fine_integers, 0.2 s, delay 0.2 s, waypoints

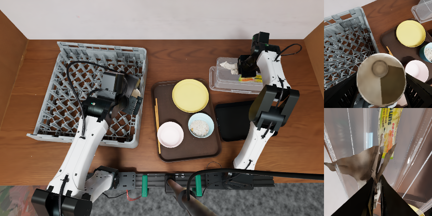R 501 -352 89, 25 -1 -97, -97 -3 -25, 11. L 304 158 215, 48 -22 -85, -42 -91 0, 74. Camera 10 45 900, 35 -1 -94, -1 -100 1
50123,-35215,8869,-21185,20684,-2801,1051,30406,15798,21490,28450,-6260,8191,7389

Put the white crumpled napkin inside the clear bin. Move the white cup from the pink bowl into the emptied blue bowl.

49433,-35136,6051,-21530,20694,-2324,0,30417,15865,21471,28406,-6319,8179,6062
